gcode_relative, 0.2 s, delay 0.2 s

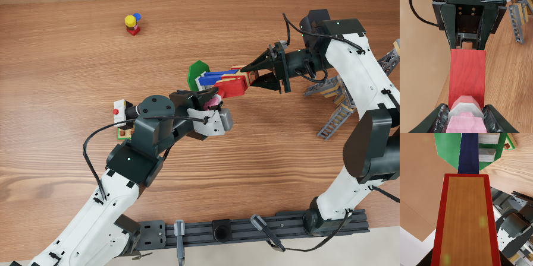R 335 -77 234, -6 96 -27, -64 -25 -72, 31. L 275 4 261, 60 -75 -30, -68 -26 -69, 20. Camera -4 50 883, 31 -1 -95, -7 -100 -1

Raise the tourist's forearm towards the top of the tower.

T1 G91 G1 X0.4 Y0.3 Z-0.6 A0.0 B0.0 C0.0 S15.2
T2 G91 G1 X-3.1 Y-2.2 Z4.0 A3.0 B1.0 C3.2 S6.4
